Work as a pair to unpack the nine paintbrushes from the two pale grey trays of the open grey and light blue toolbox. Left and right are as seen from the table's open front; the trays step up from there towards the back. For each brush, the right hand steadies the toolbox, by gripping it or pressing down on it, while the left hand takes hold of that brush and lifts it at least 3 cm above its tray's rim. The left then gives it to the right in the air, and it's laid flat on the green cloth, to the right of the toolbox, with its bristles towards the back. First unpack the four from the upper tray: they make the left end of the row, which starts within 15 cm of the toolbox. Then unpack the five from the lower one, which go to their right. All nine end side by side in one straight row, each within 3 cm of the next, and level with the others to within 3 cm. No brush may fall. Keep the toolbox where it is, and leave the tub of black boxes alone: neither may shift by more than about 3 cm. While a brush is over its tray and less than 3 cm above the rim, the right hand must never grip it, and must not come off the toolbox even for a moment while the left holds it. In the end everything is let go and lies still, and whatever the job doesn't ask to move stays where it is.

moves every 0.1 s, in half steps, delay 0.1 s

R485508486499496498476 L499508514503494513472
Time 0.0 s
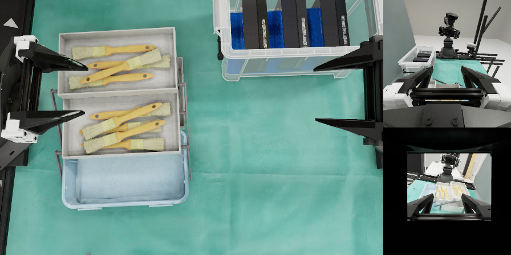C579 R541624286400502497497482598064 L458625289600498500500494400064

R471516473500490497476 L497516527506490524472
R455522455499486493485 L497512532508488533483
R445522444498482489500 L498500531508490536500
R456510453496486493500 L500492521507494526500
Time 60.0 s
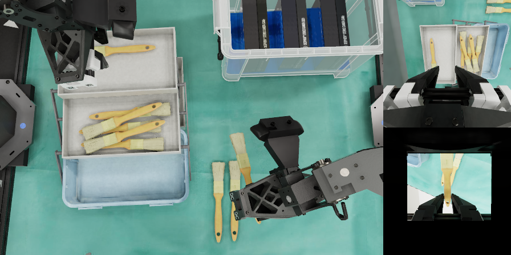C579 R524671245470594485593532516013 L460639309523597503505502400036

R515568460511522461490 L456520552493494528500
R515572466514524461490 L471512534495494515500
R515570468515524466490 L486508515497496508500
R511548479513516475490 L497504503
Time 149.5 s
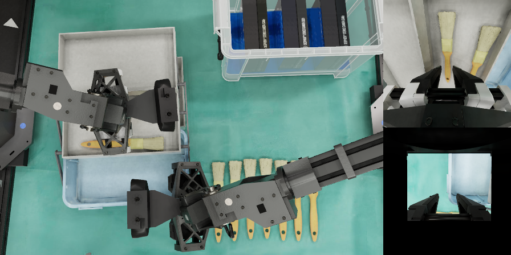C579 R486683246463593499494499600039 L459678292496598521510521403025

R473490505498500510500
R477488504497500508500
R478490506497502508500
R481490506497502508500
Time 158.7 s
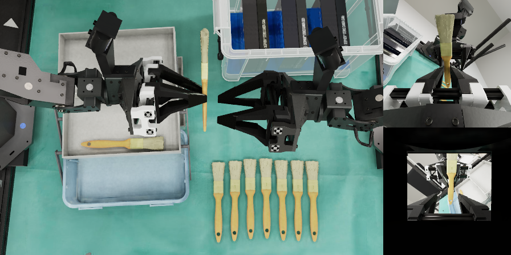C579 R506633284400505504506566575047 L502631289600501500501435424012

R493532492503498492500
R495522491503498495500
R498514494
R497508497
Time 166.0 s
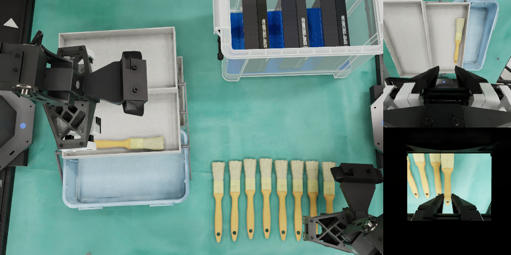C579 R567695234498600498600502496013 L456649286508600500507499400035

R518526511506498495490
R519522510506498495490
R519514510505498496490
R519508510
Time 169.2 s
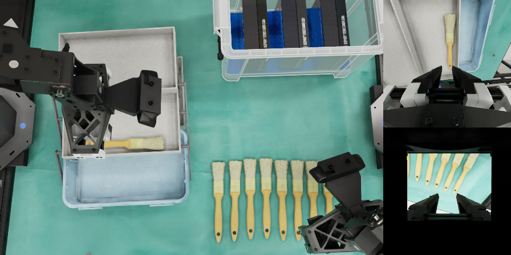C579 R560681238494600498594507534039 L456662281500599485501485401022

R430454506498472513500 L499534493491500502500
R429454507498476513500 L499532493491500502500
R423458509501476513500 L499530493
R419462510503474513500 L500528494
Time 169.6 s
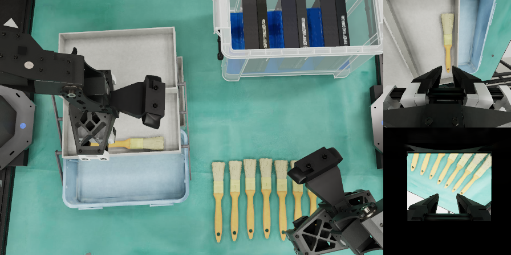C579 R549674239488599496585512550039 L456668280499598480501480402022

R419464510503476513500 L499528496
R414466512503476513500 L499524496
R409468511505472514500 L498524494
R413470513505474514500 L496522493
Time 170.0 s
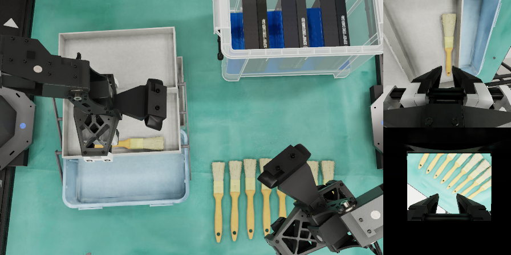C579 R539669241484599496576515563039 L456672279499598479502480402022

R410474513505474514500 L498520491
R407476513508472515500 L498520491
R416478513506476513500 L498516491
R414482512508474515500 L498516494
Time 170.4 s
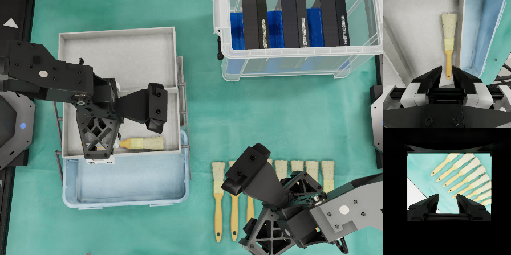C579 R525667242478598497563517576039 L456676279499598479502480402022

R407484513508470515500 L498516494
R421486511506474513500 L498512494
R418488513508474515500 L496506495
R410490513509470516500 L496504495
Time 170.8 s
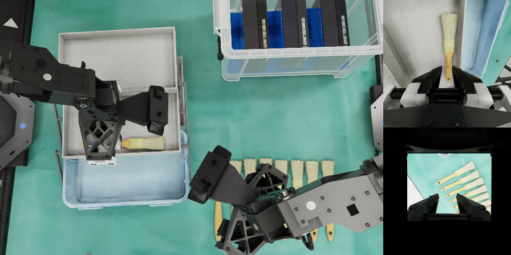C579 R512666244473596497545515588039 L456678278499598479502480402022

R429492510508476515500 L496502495
R427498511509474513500 L496502495
R420500509512468516500 L497500497
R413510510513462518500 L497500497
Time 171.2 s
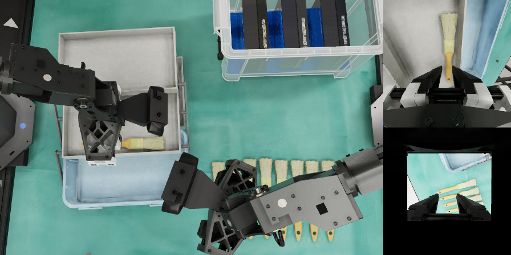C579 R503668245469595498530511595039 L456678278499598479502479402022

R414514512513462518500 L497500497
R420522512515462517500
R426526509515462517500
R446512505509476513500
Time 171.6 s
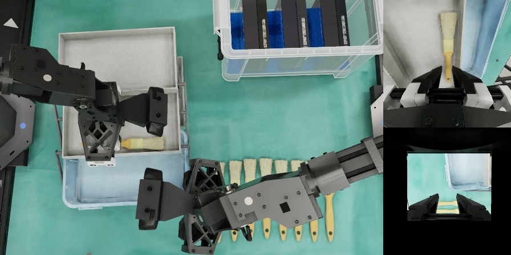C579 R491674246464593499504503600039 L456678278499598479502479402022

R456512504502488511500
R461512505501494510500
R461516505499496508500
R464510505499496508500
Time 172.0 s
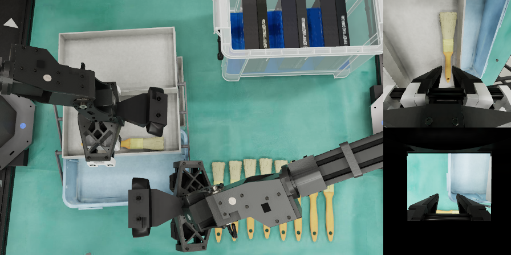C579 R486681246462593499495499600039 L456678278498598479502479402022

R468500507499498508500
R474496504498500507500
R479496503498500507500
R480496504497500508500
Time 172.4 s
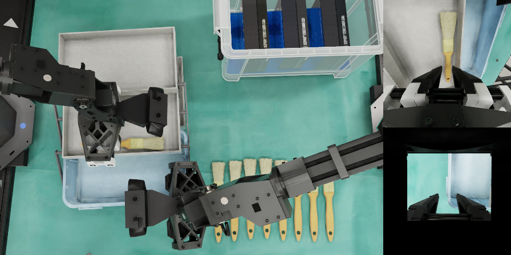C579 R484685246462593499494499600039 L456678278498598479502479402022

R480496504497500508500
R484498506498500507500
R488504508
R488498508
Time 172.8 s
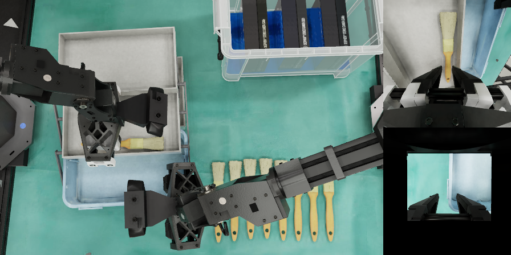C579 R483686246460592498493499600039 L456678278498598479502479402022

R488494508
R488490508
R488488508
R490488506
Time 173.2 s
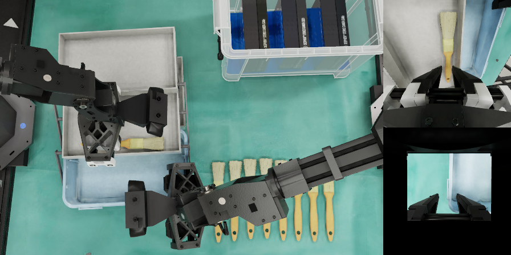C579 R483688246460592498493499600039 L456678278498598479502479402022

R490488506
R493490504
R494490500
R496490498
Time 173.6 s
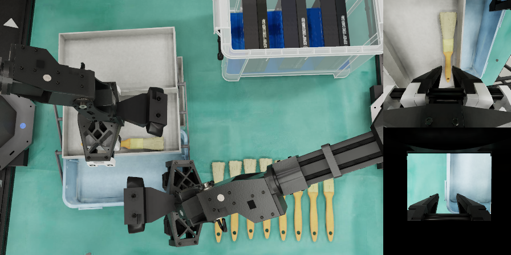C579 R482687247460591498494500600039 L456678278499598479502479402022

R497492497
R497492497
R499492498
R499492498
R499492498
R497492500
R499492498
R499496498
hold
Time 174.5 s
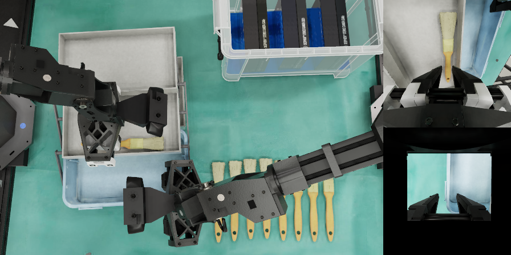C579 R482687247459591498493500600039 L456678278499598479502479402022

hold
hold
hold
R502502499500500500468 L502514496
R502502499500500500468 L505524493500498500500
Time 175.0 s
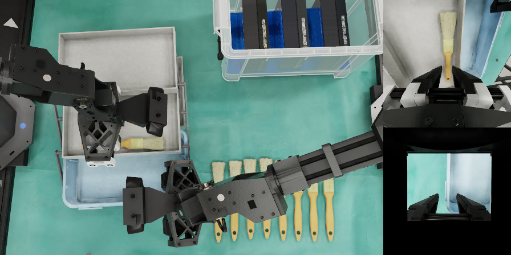C579 R482686247459591498493500600028 L456678278499598479502479402022

R501502502500502500480 L501528492
L498526494
L496518498
L496514501
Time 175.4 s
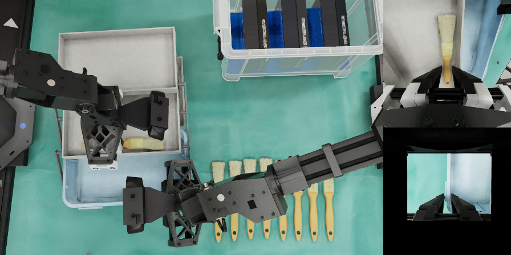C579 R482686247459591498494500600011 L457681277500598479502479402022

L497512503508500503500
L495512507517502504500
L495512510524504503500
L496512514527506503500
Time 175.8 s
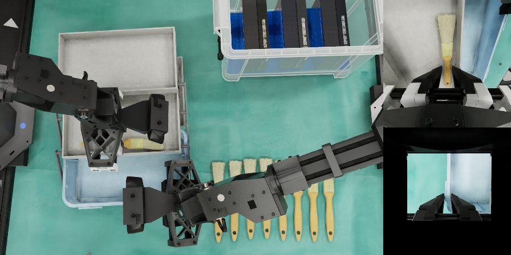C579 R482686247459591498494499600011 L457681277500599484501484401022

L498510513518504503500
L496510511510502505500
L498510507504500505485
L498510507503498503485
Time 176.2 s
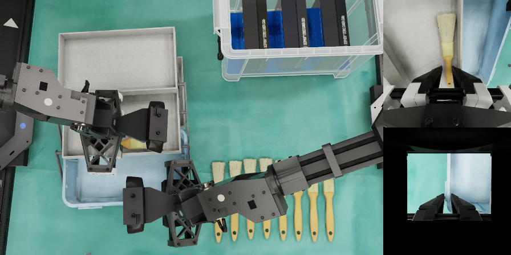C579 R482686247458591498494499600011 L456681278500600493498493400018

L500508506501496504492
L500508503500498503494
L498508501500498503494
L498508501500498503494
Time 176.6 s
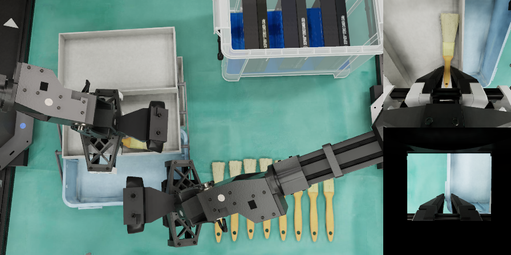C579 R482686247458591498494499600011 L456682278500600494497494400012

L498486504
L500464506
L504436505500496497490
L511416506501494492490
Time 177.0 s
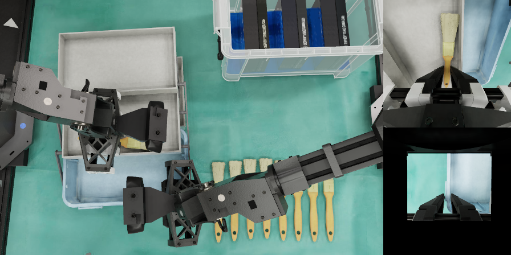C579 R482686247458591498494499600011 L455679278497600493497493400012

L512414505499494487490
L515412508498490480490
L521408508498486470490
L521422508499486472490
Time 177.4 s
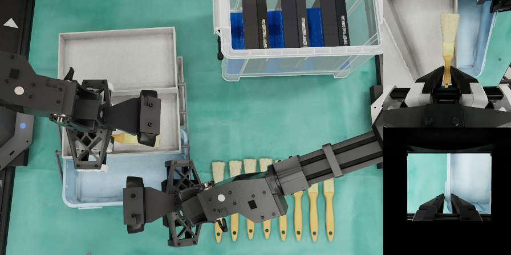C579 R482686247458591498494499600011 L456666278505600493500493400012

L524424509498484467490
L529420512495480461490
R500498500500498500530 L536416514494478457490
R500500500500500497530 L540420515494478454490
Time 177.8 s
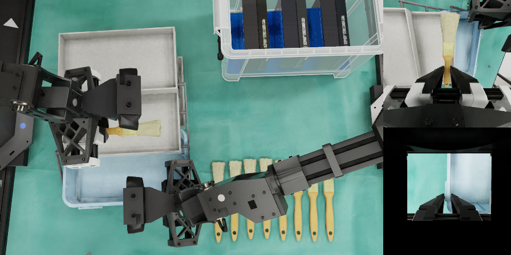C579 R482686247459591498494499600019 L460652279527596492509489401012

R511474504497500503521 L544428517493478456490
R522448507495500507500 L544436517493478456490
R532430515487504519500 L543448518491478460490
R535430522483506526500 L539460517491480463490
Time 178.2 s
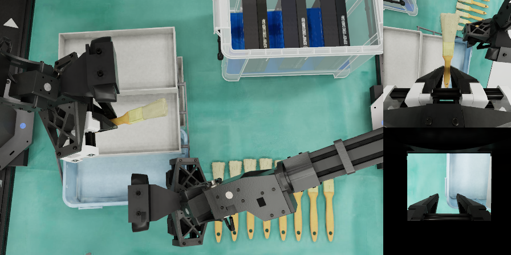C579 R486680248455589496495502600040 L467641281552585493518481403012

R530448522483508523500 L530472513493486471490
R529450530481510524508 L532476515495486473490
R535452536480512526508 L536478516493486471490
R529458533482510522505 L532482515493488474490
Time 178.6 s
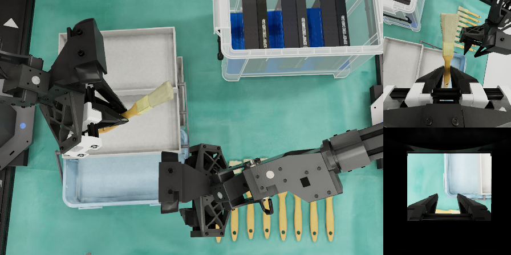C579 R491670251443582489498512599045 L472637282565576493521474406012

R530458537483510523500 L533482516492486473490
R536460541481512524500 L537484515491486468490
R530466537484512522500 L533484513493488471490
R531466542483512523500 L534488515493488471490
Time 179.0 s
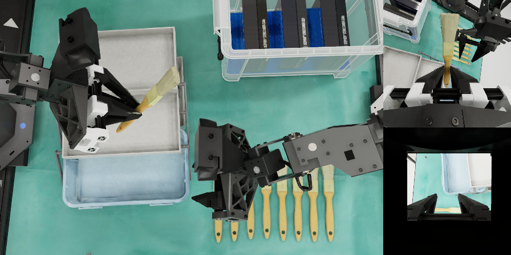C579 R497661257431570485502523597047 L477634284577564495523465409012

R534464545481514524500 L539488517491488468490
R526472541486512520500 L534492515493492474490
R526470544484514522500 L539494514490492471490
R530470549483514526500 L544496514489490467490
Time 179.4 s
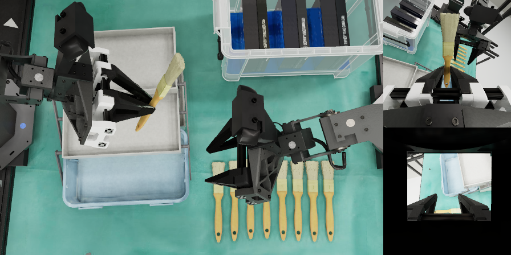C579 R503653264420557484505534594047 L483632285587549496521456412012

R520480538486512520500 L536498514493492474490
R517482541484514522500 L536500514490492474490
R520480544483514526500 L543498513489492467490
R519472552478518533500 L552498513486492459490
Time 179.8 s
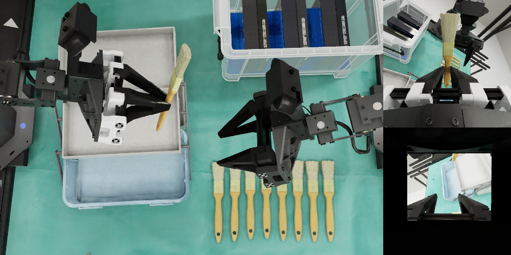C579 R507646271410542485506545589047 L489631286594533498516448416012

R514478552481516533500 L552500513486494459490
R505494536487510522500 L533500511492498473490
R498498525489508518500 L532500509494498478490
R494502521490508516500 L534502508496498480490
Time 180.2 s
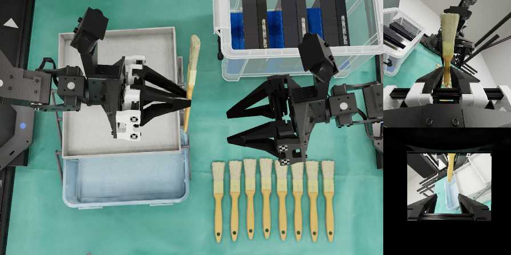C579 R510638278403521489503556583047 L497631287599512499506438422012

R493504519490508516500 L535500506494498481490
R492512518492506512500 L529496506495500483490
R485520516492504509500 L521490506498500489490
R479522513494504508500 L512488505499500493490
